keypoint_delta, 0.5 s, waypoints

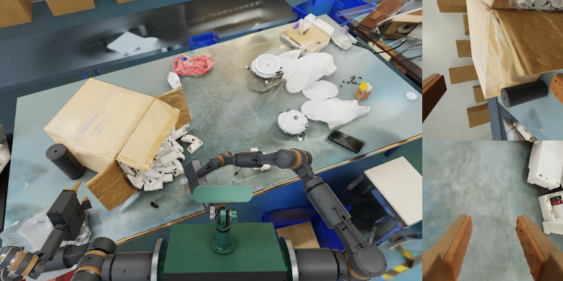R -153 1155 535, -53 84 7, -32 -28 91, 30. L -484 848 364, -1 35 94, -1 94 -35, 72. Camera 1216, -2 82 57, 100 2 0

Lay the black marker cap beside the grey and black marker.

R402516424432451525481463541 L500500500499500500499500500
